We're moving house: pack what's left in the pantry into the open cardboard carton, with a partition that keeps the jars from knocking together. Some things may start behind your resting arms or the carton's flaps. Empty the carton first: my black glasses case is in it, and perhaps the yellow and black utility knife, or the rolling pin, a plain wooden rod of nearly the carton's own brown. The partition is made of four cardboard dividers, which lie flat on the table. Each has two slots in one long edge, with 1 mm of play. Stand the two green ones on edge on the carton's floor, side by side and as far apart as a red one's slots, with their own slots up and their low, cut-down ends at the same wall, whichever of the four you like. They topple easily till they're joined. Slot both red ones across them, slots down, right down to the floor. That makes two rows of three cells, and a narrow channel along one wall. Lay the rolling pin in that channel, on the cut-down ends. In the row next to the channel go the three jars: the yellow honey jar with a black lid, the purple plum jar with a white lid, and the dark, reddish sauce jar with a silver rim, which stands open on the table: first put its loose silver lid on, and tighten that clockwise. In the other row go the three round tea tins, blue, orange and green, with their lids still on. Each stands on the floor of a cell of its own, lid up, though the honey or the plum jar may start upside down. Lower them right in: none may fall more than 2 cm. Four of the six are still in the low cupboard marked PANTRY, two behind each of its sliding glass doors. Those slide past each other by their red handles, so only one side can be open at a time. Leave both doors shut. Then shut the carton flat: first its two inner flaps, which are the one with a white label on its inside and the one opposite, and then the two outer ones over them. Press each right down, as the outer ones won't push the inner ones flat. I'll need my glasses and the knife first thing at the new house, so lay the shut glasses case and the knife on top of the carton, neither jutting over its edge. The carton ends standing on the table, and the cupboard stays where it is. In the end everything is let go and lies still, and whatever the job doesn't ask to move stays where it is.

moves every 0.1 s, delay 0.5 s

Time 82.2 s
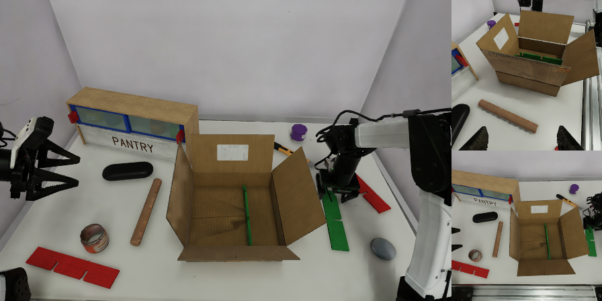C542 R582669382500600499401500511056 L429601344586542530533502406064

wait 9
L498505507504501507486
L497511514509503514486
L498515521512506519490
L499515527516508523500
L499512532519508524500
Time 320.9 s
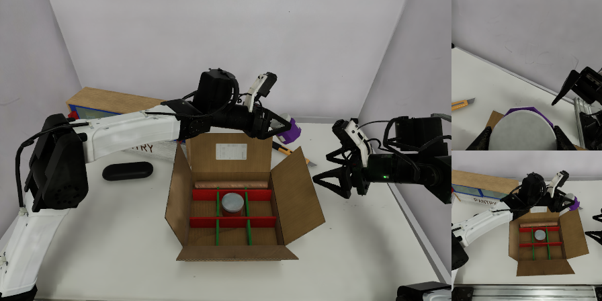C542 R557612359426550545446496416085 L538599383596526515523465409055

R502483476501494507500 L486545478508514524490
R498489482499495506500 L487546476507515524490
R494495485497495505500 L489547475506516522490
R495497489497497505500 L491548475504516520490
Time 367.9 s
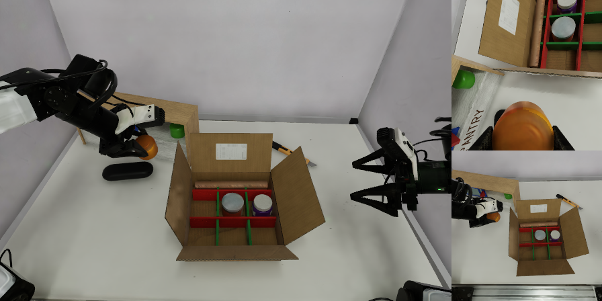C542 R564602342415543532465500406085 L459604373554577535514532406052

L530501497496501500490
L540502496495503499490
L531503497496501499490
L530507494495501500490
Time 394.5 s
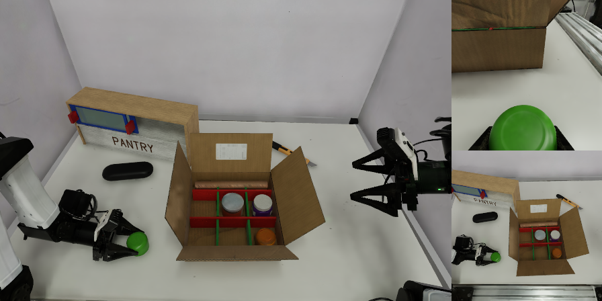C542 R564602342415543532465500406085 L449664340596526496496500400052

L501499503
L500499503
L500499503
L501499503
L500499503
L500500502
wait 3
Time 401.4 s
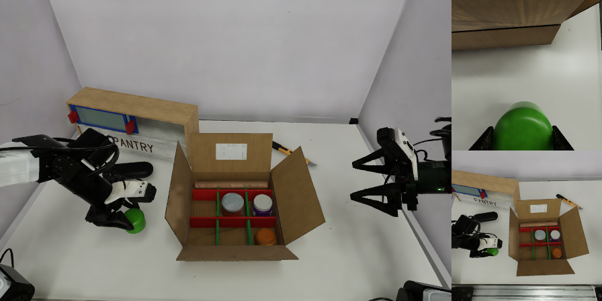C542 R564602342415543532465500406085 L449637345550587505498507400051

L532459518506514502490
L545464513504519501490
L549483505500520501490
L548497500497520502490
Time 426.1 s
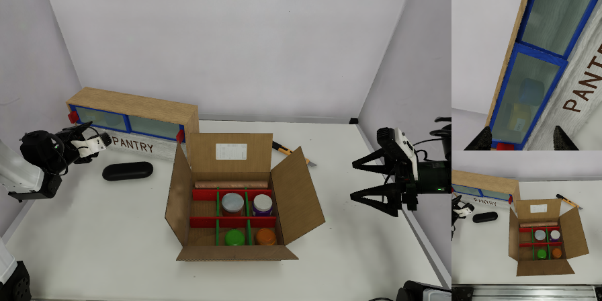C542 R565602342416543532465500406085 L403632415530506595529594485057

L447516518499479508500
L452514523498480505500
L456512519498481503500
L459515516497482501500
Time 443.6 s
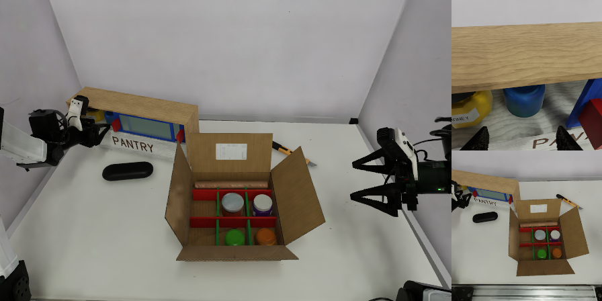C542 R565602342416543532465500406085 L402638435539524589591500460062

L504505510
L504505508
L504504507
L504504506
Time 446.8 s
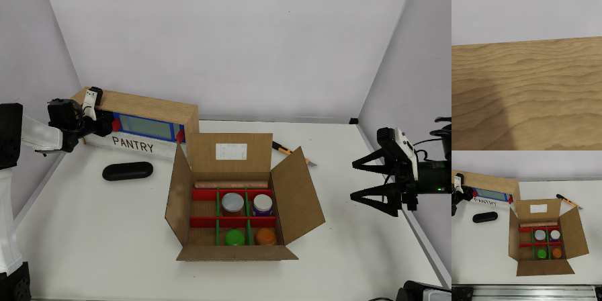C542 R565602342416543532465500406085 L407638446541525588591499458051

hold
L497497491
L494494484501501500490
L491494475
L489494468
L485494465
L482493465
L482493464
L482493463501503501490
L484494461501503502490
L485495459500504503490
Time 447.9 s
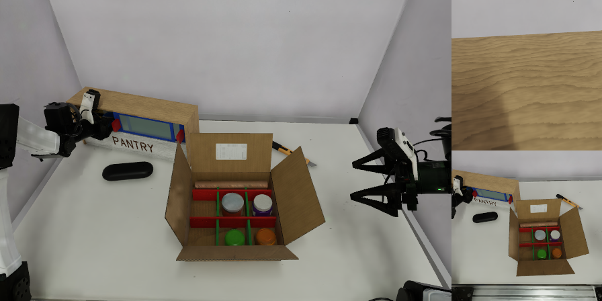C542 R565602342416543532465500406085 L406638441540525588591499459051

L495500455499506504490
L505502454498510506490
L510494466501510506490
L518492467502513506490
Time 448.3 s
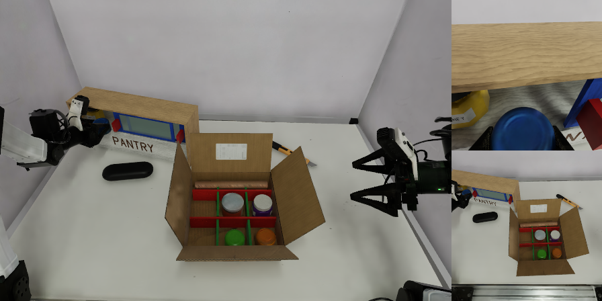C542 R565602342416543532465500406085 L400638431540525588591497459051

L522493466503515505490
L524496465502516505490
L529496463502519504490
L533494462503521504490
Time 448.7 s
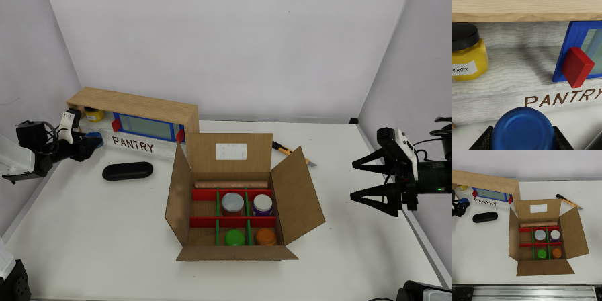C542 R565602342416543532465500406085 L399643420542532585590496457051

L535493461504522503490
L539492458504523502490
L540492457505524501490
L537492458505523501490
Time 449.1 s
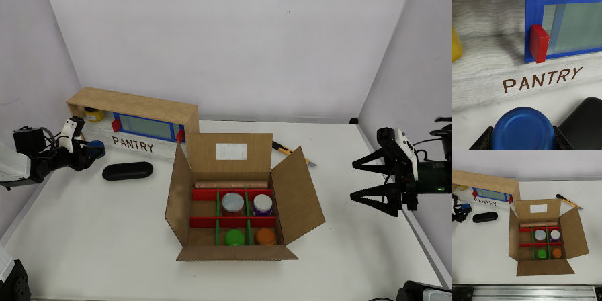C542 R565602342416543532465500406085 L403646410549536579585498448051

L537492455505524500490
L536492454505524499490
L534493453505524498490
L534494451505524497490
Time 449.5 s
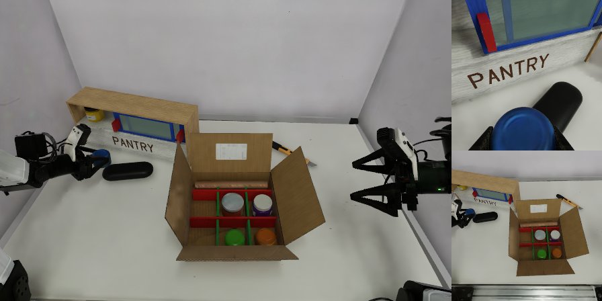C542 R565602342416543532465500406085 L412646400561538570576499435051

L533494449504524496490
L532494449504523495490
L531493447505523494490
L530493446506523493490
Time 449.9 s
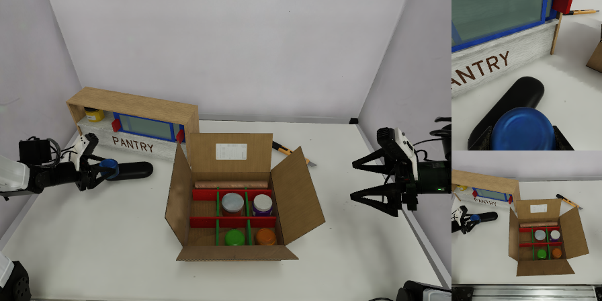C542 R565602342416543532465500406085 L420647391570538560565500424051

L527493448506522492490
L527496448507523491490
L526498447508523490490
L520497458507518491490
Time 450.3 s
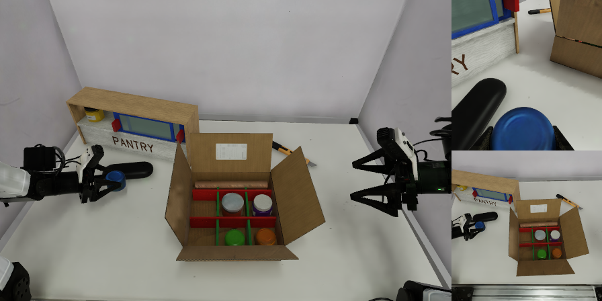C542 R565602342416543532465500406085 L428648378581536545548500412051

L514505468506514493490
L509511480506510494490
L507511485506508495490
L506513485503507495490
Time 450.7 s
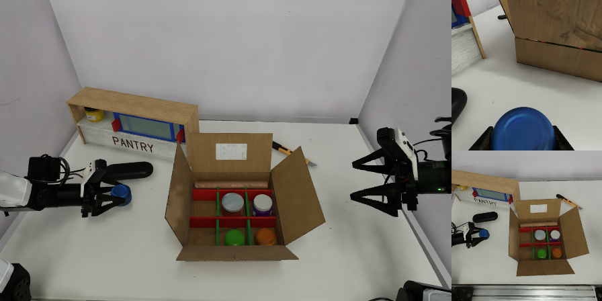C542 R565602342416543532465500406085 L434649367588533533535501406051

L505508489504506495490
L504506491504505495490
L504506489503505495490
L504503489503505495490
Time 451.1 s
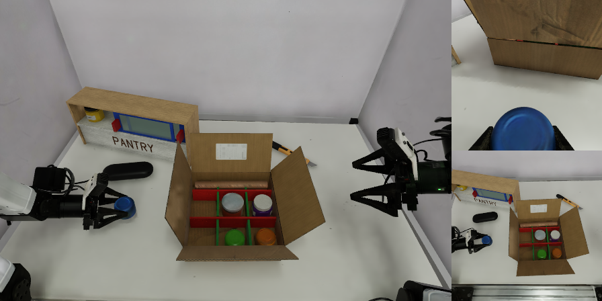C542 R565602342416543532465500406085 L438653360592530525526501403051

L504502490503505495490
L504499490502505495490
L504499488501505495490
L504499487501505495490
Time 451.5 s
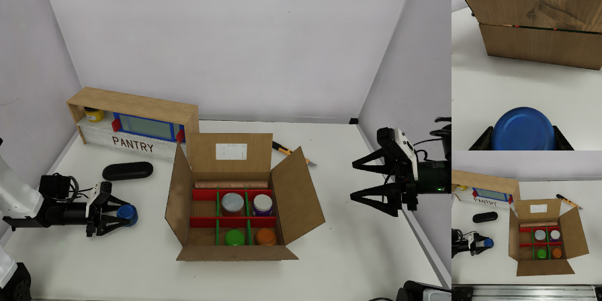C542 R565602342416543532465500406085 L438659359592530524525500403051

L504501486500505495490
L504500486500505495490
L504500487499504496490
L503500487498503496490
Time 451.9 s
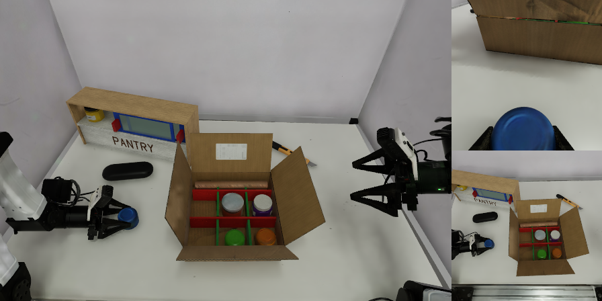C542 R565602342416543532465500406085 L438662359592530524525500403051

L503500487498503497490
L503500487498503497490
L503500488497503497490
L502500489497503497490
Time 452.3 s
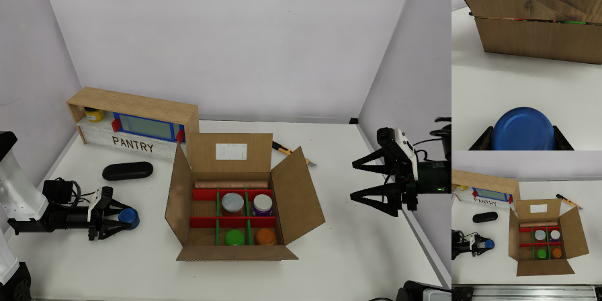C542 R565602342416543532465500406085 L438662359593528523524501403051

L502500492498502498490
L501500494
L501500496
hold
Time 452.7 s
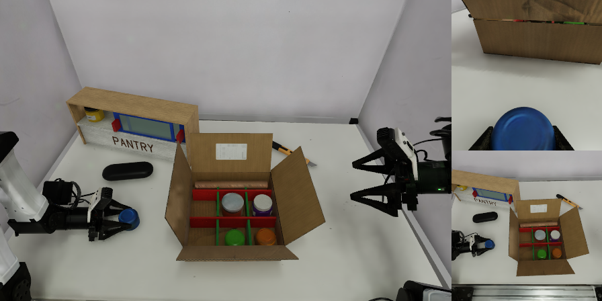C542 R565602342416543532465500406085 L439662358594527522523501403051

hold
hold
hold
L500500501500500500527
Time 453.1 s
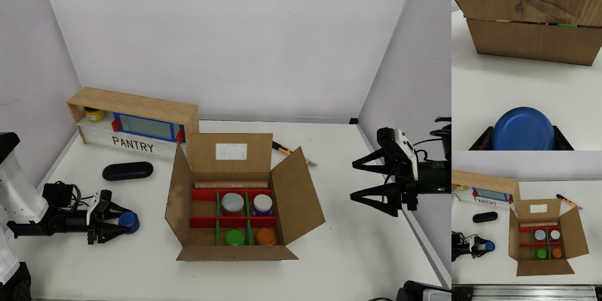C542 R565602342416543532465500406085 L439662356594526520521499402051

L500500501500500500527
L500499501500500500523
L500499502
L499498502
L499498502
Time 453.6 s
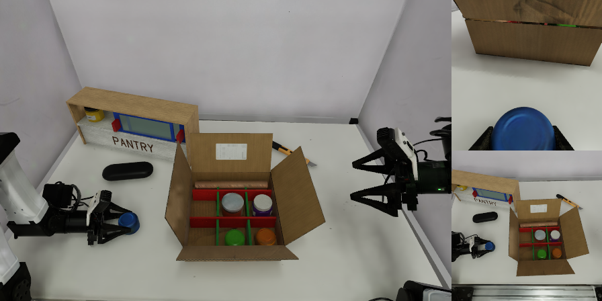C542 R565602342416543532465500406085 L439663356595526520521499402054

L498504498497499507500
L497510495492499513500
L495510496491498521500
L494509500492498526500
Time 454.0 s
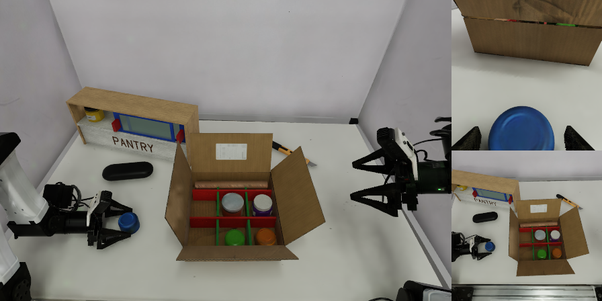C542 R565602342416543532465500406085 L439663355595526520521498402077

L492508502493498530500
L490509501493498532500
L489509501493498533500
L488507501493497534500
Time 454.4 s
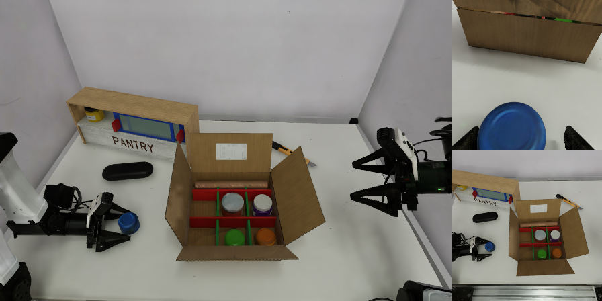C542 R565602342416543532465500406085 L439664353593533517520493402077

L487506502494497534500
L486504503495496534500
L485503504495495533500
L484501505495494533500
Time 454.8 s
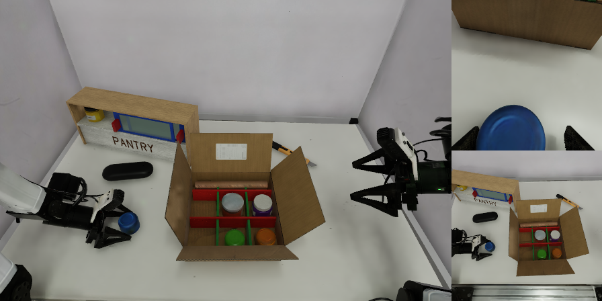C542 R565602342416543532465500406085 L439664353582556514521494402077

L484499506495494533500
L485497506496494533500
L485497506496494532500
L485499504496494532500
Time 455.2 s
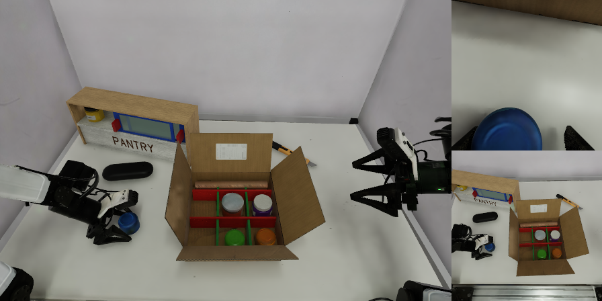C542 R565602342416543532465500406085 L439665352566575510519496402077

L485501503495494530500
L486500504496494529500
L487498505498495525500
L488498506499495523500
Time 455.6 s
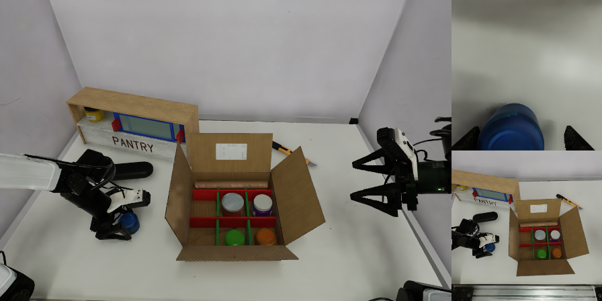C542 R565602342416543532465500406085 L439663353541591506519498402077

L490497506500496519500
L494497507501497515500
L496497508502497512500
L495497508502497509500
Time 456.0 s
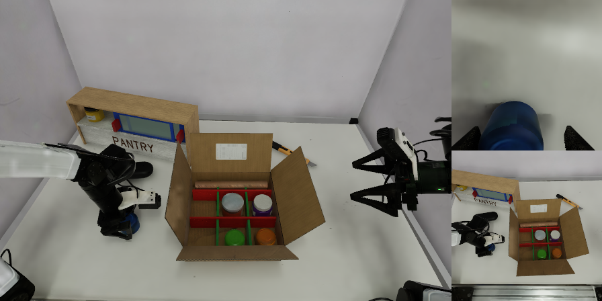C542 R565602342416543532465500406085 L439664353521598502519498402077

L494497508503496507500
L493497508503496505500
L494496508503497504500
L495496508503497504500
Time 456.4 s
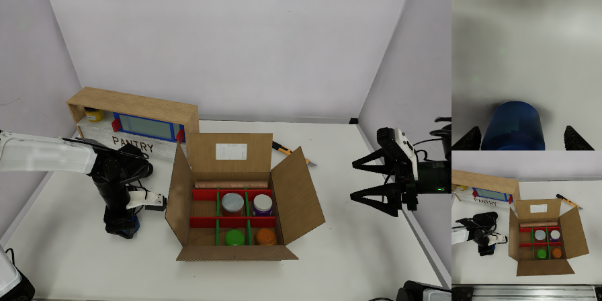C542 R565602342416543532465500406085 L440664353506600499519498402077

L495496508503497504500
L496497507503498503500
L497498505502498502500
L498500502
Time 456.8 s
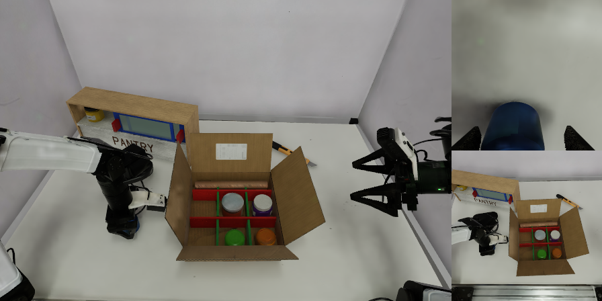C542 R565602342416543532465500406085 L440664353504600499519498402077

hold
hold
hold
hold
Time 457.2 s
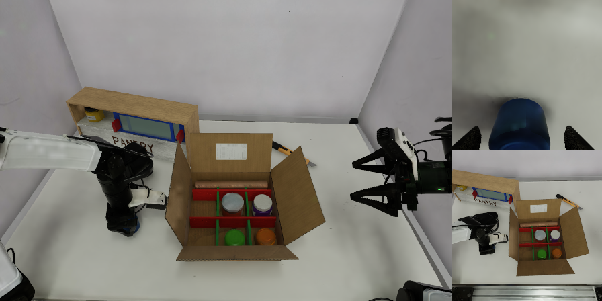C542 R565602342416543532465500406085 L439663355502600501521501402077

L501500500500500500460
L501500500500500500460
L501500500500500500472
L500500500500500500485
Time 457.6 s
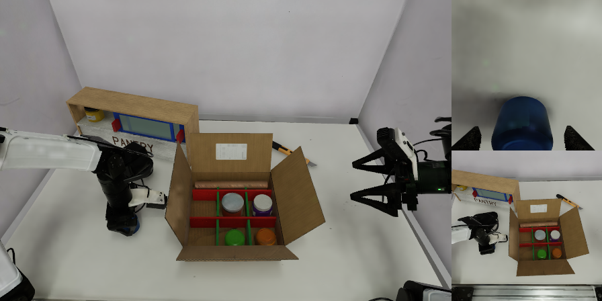C542 R565602342416543532465500406085 L438663355501600502522501402077

L500500500500500500485
L500500500500500500485
hold
hold
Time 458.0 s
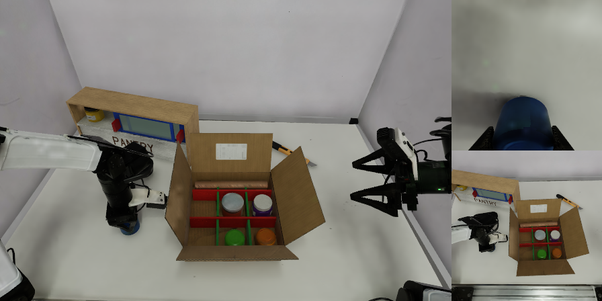C542 R565602342416543532465500406085 L438663355501600501522501402051

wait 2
L494484495498501503490
L488468489495501505490
L479453496498496509490
L472444502503492512490
L467439512510487513490
L463437518514483514490
L474436524517483509490
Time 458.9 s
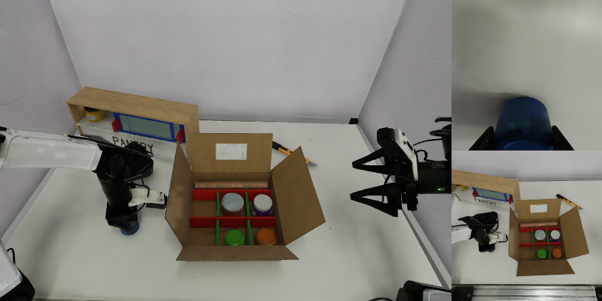C542 R565602342416543532465500406085 L438662355500600500522500402051

L485435528519485505490
L506436529521490498490
L521437528521495492490
L535441522520500488490
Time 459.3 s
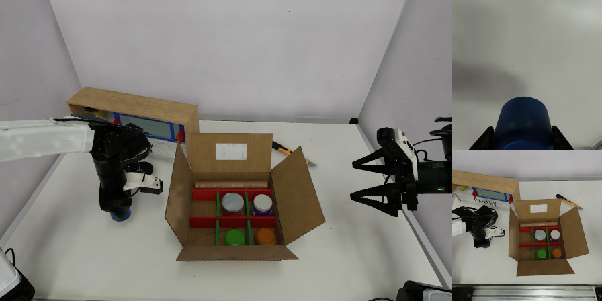C542 R565602342416543532465500406085 L433645359490599505529508405051

L545444518518504486490
L551450512516506485490
L556454509513508484490
L554466504509508485490
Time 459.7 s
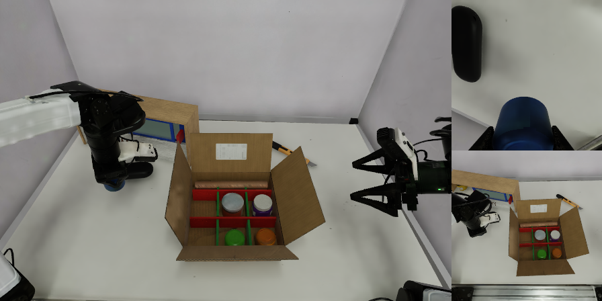C542 R565602342416543532465500406085 L434627369489597523540525412051

L552474500506509486490
L549478498504508487490
L550483494502509488490
L552486491501510488490
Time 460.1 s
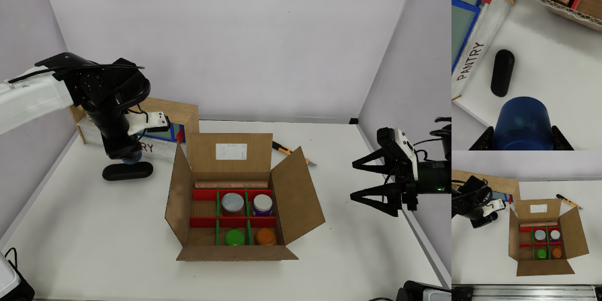C542 R565602342416543532465500406085 L447611373502592538539534415051

L550491487499511489490
L547500483496511492490
L545506481494511494490
L543512478493510497490
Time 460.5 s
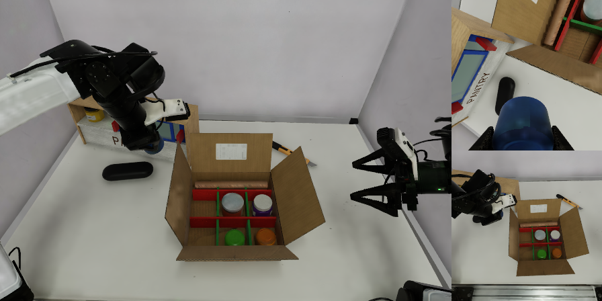C542 R565602342416543532465500406085 L463603372517589543535535413051

L535521475491510501490
L529527473489509504490
L523529474489508505490
L517532474488506507490
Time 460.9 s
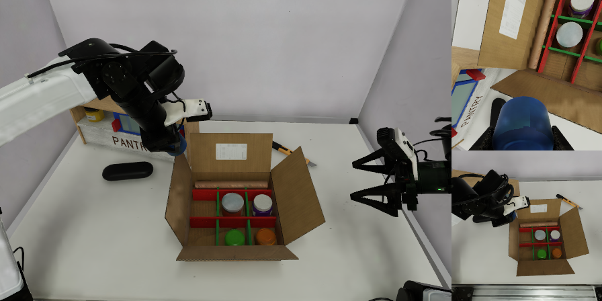C542 R565602342416543532465500406085 L474602368525589538528531409051

L514534473488506508490
L510530476489505508490
L507532476489505509490
L505533475489505509490
